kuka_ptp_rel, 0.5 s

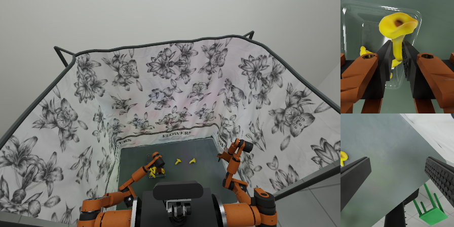R joints 132 -84 -72 -105 -14 147 16, 374 -400 220, -2 1 -100, -71 -71 0, 73. L joints -108 -97 146 -96 -11 111 14, 396 120 72, 1 -1 -100, -96 -28 0, 13. Camera -83 17 1347, 67 -1 -74, -5 -100 -2

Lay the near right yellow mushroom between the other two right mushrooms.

L: PTP_REL {A1 -2.75, A2 -8.02, A3 -0.88, A4 11.76, A5 2.24, A6 -11.85, A7 -2.41}
L: GRIP(8.1)
